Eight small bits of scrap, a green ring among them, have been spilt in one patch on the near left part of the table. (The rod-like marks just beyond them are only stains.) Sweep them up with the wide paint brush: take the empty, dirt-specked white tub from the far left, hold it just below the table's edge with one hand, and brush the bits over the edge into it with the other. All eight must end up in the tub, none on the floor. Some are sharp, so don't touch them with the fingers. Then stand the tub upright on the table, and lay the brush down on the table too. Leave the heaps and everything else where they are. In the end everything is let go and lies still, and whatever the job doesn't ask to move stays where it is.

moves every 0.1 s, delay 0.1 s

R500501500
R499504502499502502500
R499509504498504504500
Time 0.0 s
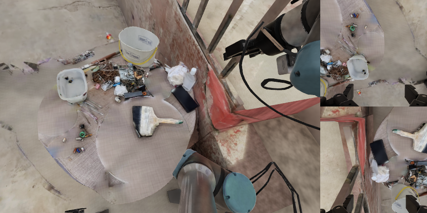C560 R569581345491587549403503477088 L394583302489587548404502473087

R497516507497507507500
R496523509496511509500
R494531512494514512500
R492538513493517514500
R490545514491520516500
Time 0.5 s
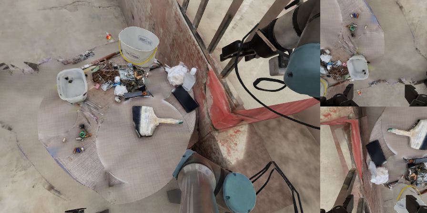C560 R568586347489588547401495486088 L394583302489587548404502473087

R487551515489522518500
R485556514488525519500
R482561513486527520500
R479566511485529521500
R476569509483531521500
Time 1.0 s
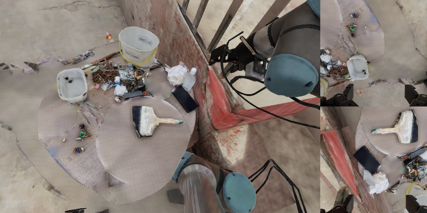C560 R564601352483590540403476511088 L394583302489587548404502473087

R474572505482533521500
R471574502480534520500
R469576498479535519500
R468577493478535518500
R466576489477535517500
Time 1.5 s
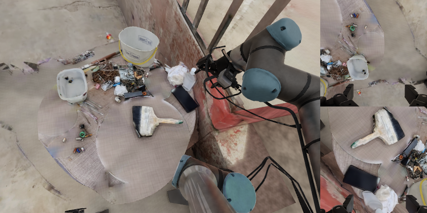C560 R557623353475592530421463548088 L394583302489587548404502473087

R466575485477535516500
R465573481477535514500
R465570478477534513500
R466567475477533511500
R467563472477532510500
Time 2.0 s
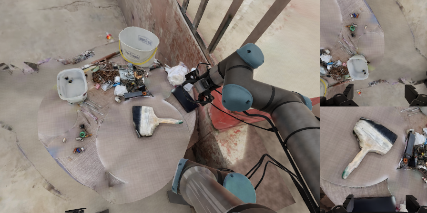C560 R547646349468593518450468581088 L394583302489587548404502473087

R469558471478530508500
R472553470479528507500
R474548470480526505500
R477542472482523504500
R480536474484520503500
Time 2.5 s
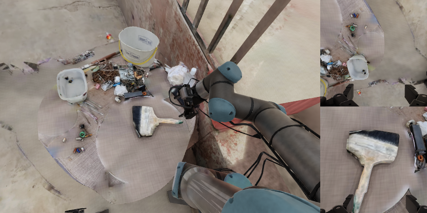C560 R538663340464593507481485597088 L394583302489587548404502473087

R483530477487517502500
R486523482490513502500
R490517486493510501500
R494511491495506501500
R496506495497504500500
